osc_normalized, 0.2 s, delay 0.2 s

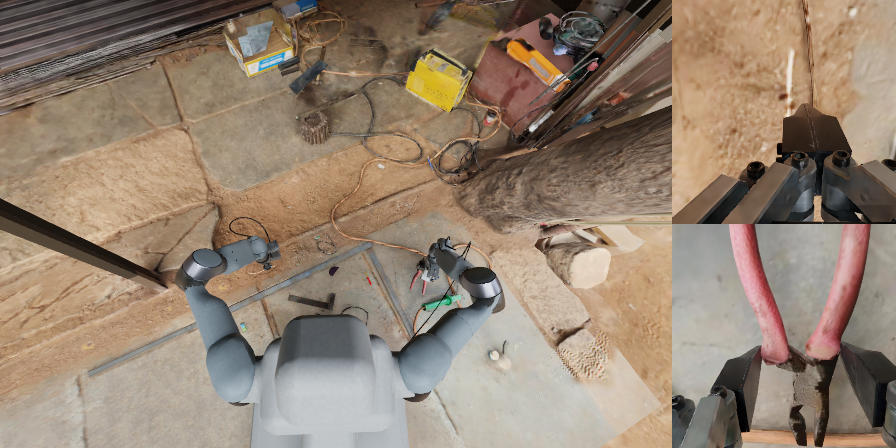R 425 -482 48, 0 -1 -100, 38 93 -1, 50. L 470 296 47, 1 0 -100, -90 -44 -1, 0. Camera 39 -10 1528, 41 -2 -91, -3 -100 1

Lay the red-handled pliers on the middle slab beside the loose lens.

[-0.005, -0.002, -0.006, -0.004, 0.000, 0.002, 0.83, -0.003, 0.000, -0.017, -0.002, 0.008, 0.001, 0.47]
